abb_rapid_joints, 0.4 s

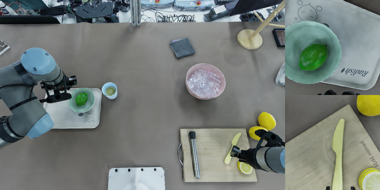R joints 7 -119 128 -55 94 118, 164 -446 88, 1 0 -100, -54 -84 0, 34. L joints -41 -113 -107 -81 -104 -253, 490 332 133, 14 22 -97, -30 94 17, 56. Camera 198 -31 823, 34 -1 -94, -2 -100 0
T_ROB_R: MoveAbsJ [7.3,-119.1,128.3,-55.2,94.3,118.0], vmax, fine, tool0;
T_ROB_R: g_MoveTo 34.4;
T_ROB_L: MoveAbsJ [-40.9,-112.6,-107.3,-81.1,-104.0,-252.7], vmax, fine, tool0;
T_ROB_L: g_MoveTo 55.8;

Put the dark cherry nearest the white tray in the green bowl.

T_ROB_R: g_MoveTo 33.9;
T_ROB_L: MoveAbsJ [-35.2,-120.5,-102.8,-70.9,-98.2,-286.4], vmax, fine, tool0;
T_ROB_L: g_MoveTo 15.5;
